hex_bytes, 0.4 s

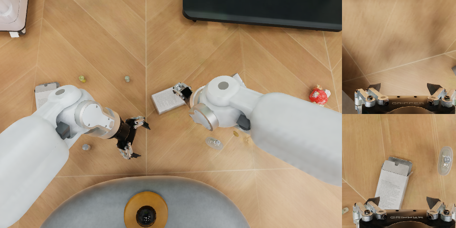R 116 665 186, -10 97 24, 61 25 -75, 87. L -7 708 62, 48 87 -15, 31 -1 95, 89. Camera 776, 11 97 22, 99 -11 0

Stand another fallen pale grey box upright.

6E97178B28647FF9672338008008008008008001DD
